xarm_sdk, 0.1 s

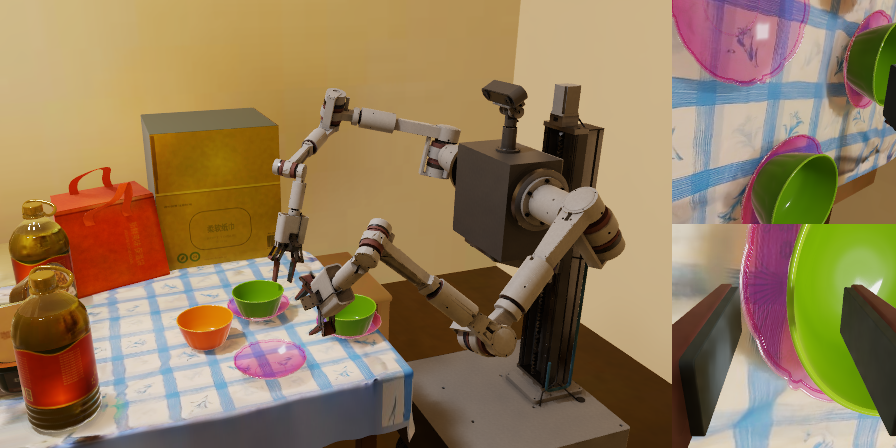R 667 -178 104, 24 13 -96, 96 12 26, 41. L 725 254 207, 19 -69 -70, 16 -68 71, 78. Base. Camera 1091 1508 905, -31 -89 -34, -94 33 0
right.set_servo_cartesian([666.6, -178.0, 104.3, 165.1, -5.2, 98.8])
right.set_gripper_position(442)
left.set_servo_cartesian([724.7, 254.0, 207.1, 134.6, -0.9, 14.4])
left.set_gripper_position(850)
base.move(0.0, 0.0, 0.0)

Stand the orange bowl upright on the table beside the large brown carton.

right.set_servo_cartesian([663.7, -179.8, 115.7, 165.1, -5.2, 98.9])
right.set_gripper_position(457)
left.set_servo_cartesian([724.7, 254.2, 207.4, 134.6, -1.0, 14.4])
